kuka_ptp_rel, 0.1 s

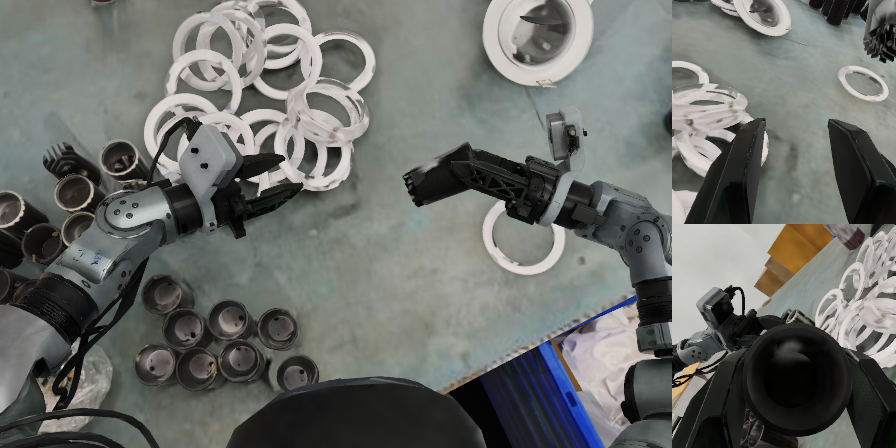R joints -36 -47 4 25 73 45 61, 326 -137 178, 47 88 1, 51 -26 -82, 45. L joints -76 64 -86 12 -85 -6 -36, 344 49 149, 34 -88 -32, -89 -41 18, 36. Camera 115 16 738, 27 -3 -96, -10 -99 0

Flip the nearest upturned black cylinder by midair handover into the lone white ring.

R: PTP_REL {A1 1.31, A2 -1.70, A3 0.17, A4 -1.58, A5 -1.84, A6 -1.32, A7 -0.35}
R: GRIP(0.0)
L: PTP_REL {A1 -0.23, A2 -0.85, A3 2.02, A4 1.18, A5 1.68, A6 5.44, A7 1.13}
L: GRIP(30.1)
